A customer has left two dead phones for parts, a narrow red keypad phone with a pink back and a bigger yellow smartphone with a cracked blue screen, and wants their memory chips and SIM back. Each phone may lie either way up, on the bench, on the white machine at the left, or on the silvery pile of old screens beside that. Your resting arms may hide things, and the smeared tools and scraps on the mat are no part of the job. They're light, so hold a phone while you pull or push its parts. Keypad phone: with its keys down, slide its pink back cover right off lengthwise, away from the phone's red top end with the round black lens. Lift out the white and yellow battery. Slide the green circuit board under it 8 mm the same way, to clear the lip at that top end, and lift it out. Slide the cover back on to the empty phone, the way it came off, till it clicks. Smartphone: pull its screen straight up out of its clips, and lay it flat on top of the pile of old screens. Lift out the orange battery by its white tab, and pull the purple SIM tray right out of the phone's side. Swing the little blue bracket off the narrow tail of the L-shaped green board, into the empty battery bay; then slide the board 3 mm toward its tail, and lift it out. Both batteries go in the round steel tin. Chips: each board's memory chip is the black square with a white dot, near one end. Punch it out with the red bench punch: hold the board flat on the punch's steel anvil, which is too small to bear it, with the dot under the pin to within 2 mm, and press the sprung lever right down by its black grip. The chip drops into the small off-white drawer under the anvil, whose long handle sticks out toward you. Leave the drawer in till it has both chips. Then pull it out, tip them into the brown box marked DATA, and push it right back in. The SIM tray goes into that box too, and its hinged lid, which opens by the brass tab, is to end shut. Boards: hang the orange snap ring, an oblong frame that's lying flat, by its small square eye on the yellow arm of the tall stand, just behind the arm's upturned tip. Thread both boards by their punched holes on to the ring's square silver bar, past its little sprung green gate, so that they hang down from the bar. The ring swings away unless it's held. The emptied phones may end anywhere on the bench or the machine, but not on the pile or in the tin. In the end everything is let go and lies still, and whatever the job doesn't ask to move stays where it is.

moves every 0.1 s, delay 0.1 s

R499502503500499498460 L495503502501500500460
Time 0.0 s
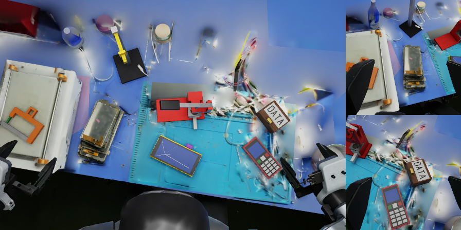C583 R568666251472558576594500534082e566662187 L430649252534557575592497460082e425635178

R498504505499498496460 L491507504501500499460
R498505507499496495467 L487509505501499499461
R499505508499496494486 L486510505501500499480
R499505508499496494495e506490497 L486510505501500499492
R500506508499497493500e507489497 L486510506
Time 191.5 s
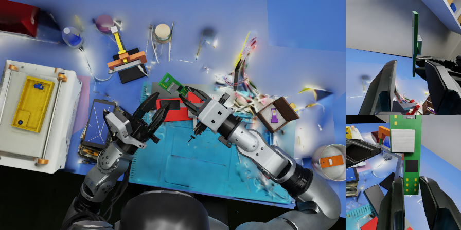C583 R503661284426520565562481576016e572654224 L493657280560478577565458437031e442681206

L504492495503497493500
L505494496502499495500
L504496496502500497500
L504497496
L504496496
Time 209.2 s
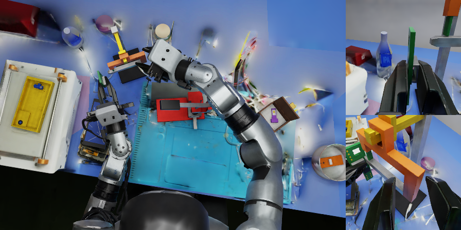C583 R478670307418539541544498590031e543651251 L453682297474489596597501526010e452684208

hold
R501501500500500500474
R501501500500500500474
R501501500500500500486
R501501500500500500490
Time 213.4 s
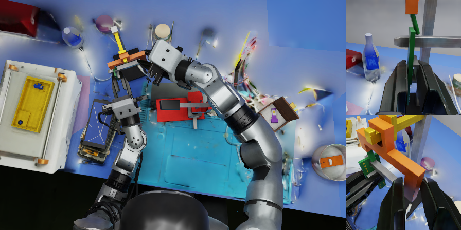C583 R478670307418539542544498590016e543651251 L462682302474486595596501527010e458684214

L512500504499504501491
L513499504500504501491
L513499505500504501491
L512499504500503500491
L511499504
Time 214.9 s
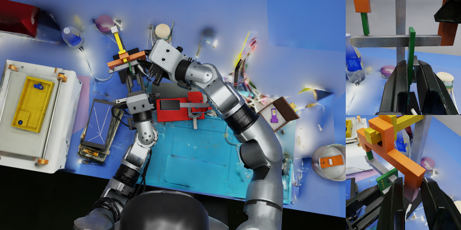C583 R478670307418539542544498590016e543651251 L471682305479486597598501521010e461684218

L504500501
L504500501
L504500501
L503500501
L503500501
L503500501
L503499501
L503500501
L503500500
L503499500
L503500500
L503500500
L502499500
L503500500
L503500500
L502500500
L503500500
L503500500
L502500500
L502500500
L503499500
L503500500
L503500500
L502500500500501500514
L502500500500501500510
L502500500500501500508
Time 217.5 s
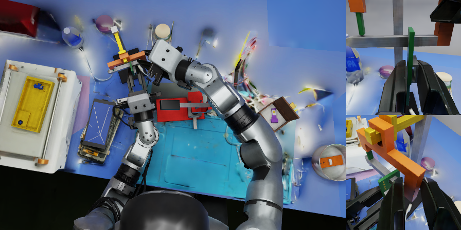C583 R478670307418539541544498590016e543651251 L472682305480486597598502520019e461684218

hold
hold
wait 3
R501500500500501500517 L502500494
R501500500500500500517 L503501489
R500498501501500500513 L503501484
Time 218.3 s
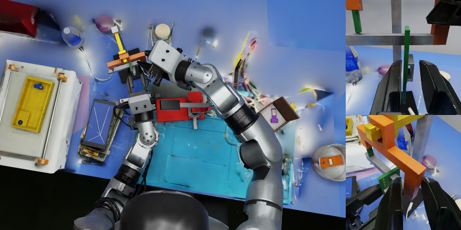C583 R478672306418541541544499590024e543651250 L473682304481486597598502519019e461684218

R498491503503500502500 L504500484
R499491503503500502500 L503499488
R498490503503500502500 L498498489
R498490503503500502500 L493499488
R498490503503500502500 L490500487
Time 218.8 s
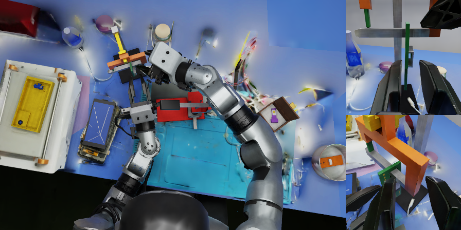C583 R478673306419542540544500590031e543652250 L473683298481486597598502519019e460685212

R498490503503500502500 L489499487
R498490503503500502500 L489499487
R498491503503500502500 L489499486
R499492502 L491498490
R505493499 L494498494
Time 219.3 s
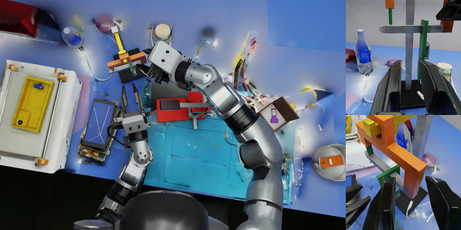C583 R478672307418541541544498590031e544651250 L468683293481486597598502519019e457685207

R510492496 L497499498
R514492494 L498500499
R513493492 L498501499
R513493493 L498501499
R513495493 L498501499
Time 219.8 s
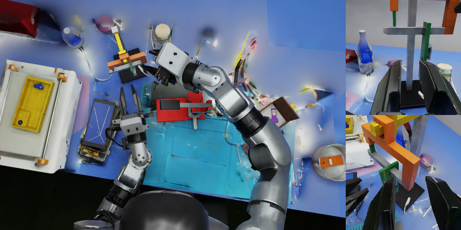C583 R483669304418540542544497590031e548651249 L468683292481485597598502519019e456684206

R514499493499500502500 L498501499
R515500492499500503500 L498501499
R515500491499500503500 L498501499
R514498491500499504500 L498501499
R514498492500499504500
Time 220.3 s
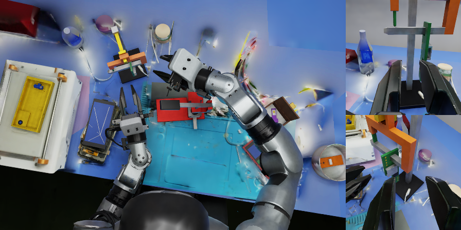C583 R489669301418539542545499589031e554652245 L468683292481486597598502519019e456684206

R513498493500500503500
R513499493
R514501492499500502500
R515502492
R514502492499500503500
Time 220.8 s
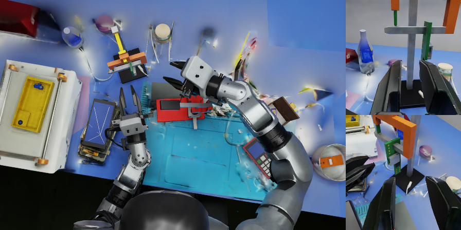C583 R495671298417538542545500589031e560654241 L468683292481486597598502519019e456684205

R514502492
R515502493
R515502493500501502500
R511501494e507506489
R511501494500501502537
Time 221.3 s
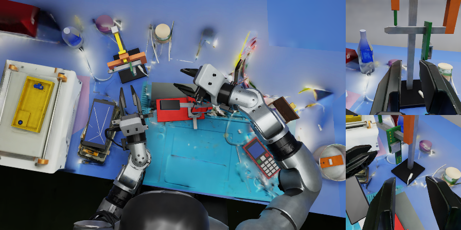C583 R501673294417536542546503589031e564655236 L468683292481486597598502519019e456684205

R513503494500501501537
R516506494500501500525
R516504493500501500507
R516504493
R516505493
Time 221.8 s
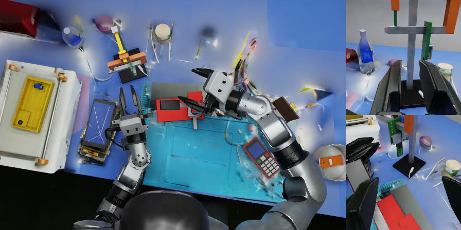C583 R507675291417536542547503588068e567656231 L468683292481486597598502519019e456684205

R515505493500501500500
R512504495
R512504494
R513505493499501500500
R516507492
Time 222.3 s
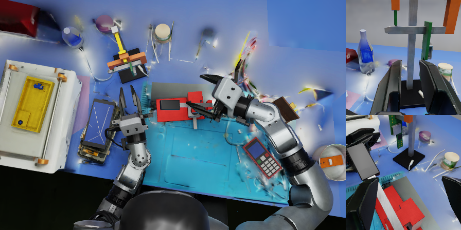C583 R511677288417537543547504588068e570656226 L468683292481486597598502519019e456684205

R515506492499502499500
R515506492
R515506492
R515506493500502500500
R513505495
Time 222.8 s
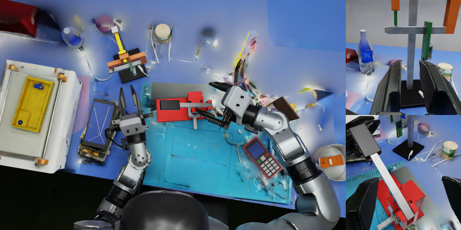C583 R516680285418538544549505587068e572655222 L468683292481486597598502519019e456684205

R513506494499502498500
R514506493
R516508491499502498500
R516508491
R516508492499502498500
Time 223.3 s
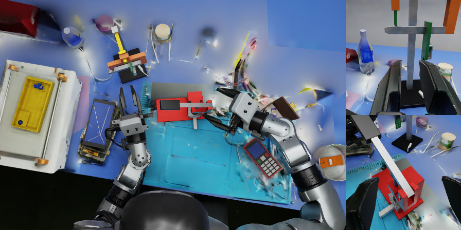C583 R522683281420539545551506586068e574654217 L468683292481486597598502519019e456684205

R515508492499502498500
R517509492499503497500e503500487
R514508493
R513506493
R513507492499501498500
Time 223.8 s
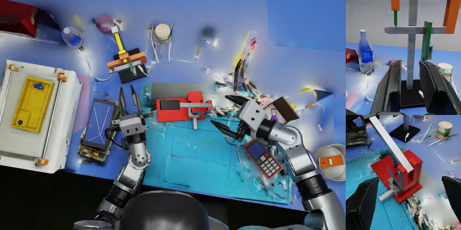C583 R527686278422541547553505584068e575654212 L468683292481486597598502519019e456684205

R515509491498502498500
R517510491498503497500
R517510491499503497500
R517510490499503497500
R517510491499503497500
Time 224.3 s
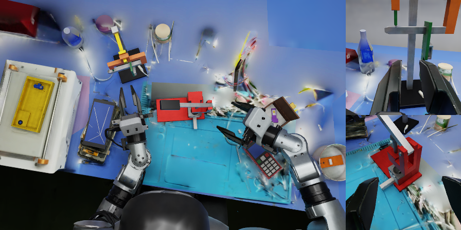C583 R532689274424544549556506583068e576653208 L468683292481486597598502519019e456684205

R514509492498502497500
R514508492498502497500
R515509490498502497500
R517511489498503497500
R517511489499503497500
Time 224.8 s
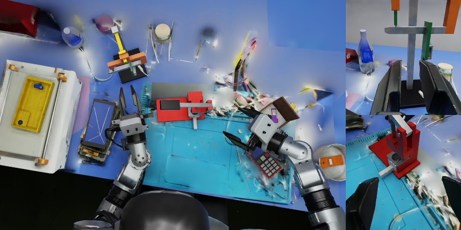C583 R536692271427546550559505581068e576652205 L468683292481486597598502519019e456684205

R517511489498503497500
R517510488498503496500
R517510488498503496500
R514509490499502497500
R514508491499502497500
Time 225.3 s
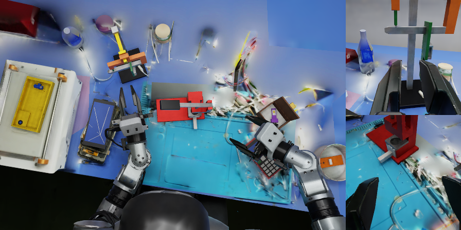C583 R541695267430549552562504579068e576651201 L468683292481486597598502519019e456684205

R515510489498503497500
R516511486497503497500
R516511487498503497500
R516510487498503497500
R516511486497504497500
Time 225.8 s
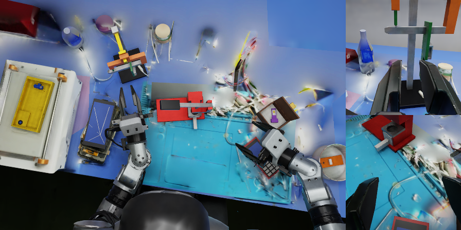C583 R546698263433551554565503576068e576650198 L468683292481486597598502519019e456684205

R516511485497504497500
R513509488498503497500
R513508488498503497500
R514509487498503497500
R516510484497504497500e497500487
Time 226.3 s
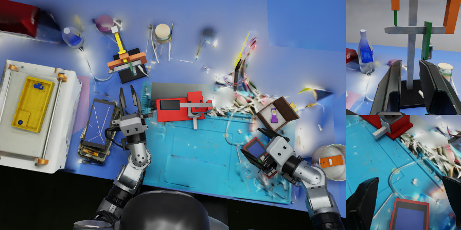C583 R550701259437554556567503574068e576649195 L468683292481486597598502519019e456684205

R516510484497504497500e497501487
R516510484497504496500
R516511484497504496500
R515510484498504497500
R513509485497504497500
